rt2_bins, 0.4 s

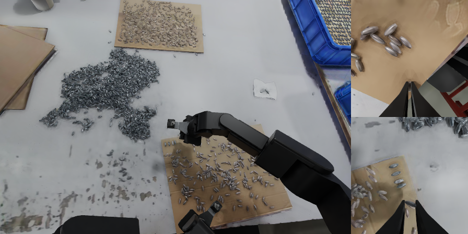R 506 163 56, 8 35 -93, 98 -18 2, 15. L 191 148 26, 6 -8 -99, -76 -65 1, 4. Camera 259 284 820, 39 -12 -91, -8 -99 10

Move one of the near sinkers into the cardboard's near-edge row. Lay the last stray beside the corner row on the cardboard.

0 125 130 122 127 129 128 235 128 128 128 128 128 128 255
